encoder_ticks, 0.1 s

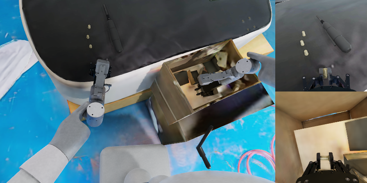R joints 80 46 -125 -64 34 -11 50, 420 -283 730, -7 35 -93, 98 18 -1, 19. L joints -14 41 53 -89 -43 -7 33, 531 206 809, 96 -8 -27, -11 -99 -9, 10. Camera 154 193 1486, 33 -19 -92, -8 -98 17
2956,2567,622,1317,2434,1926,2615,19,1892,2516,2651,1039,1561,1966,2420,10

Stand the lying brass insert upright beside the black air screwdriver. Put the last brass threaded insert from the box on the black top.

2960,2569,621,1314,2433,1929,2617,0,1894,2517,2650,1036,1559,1966,2420,0
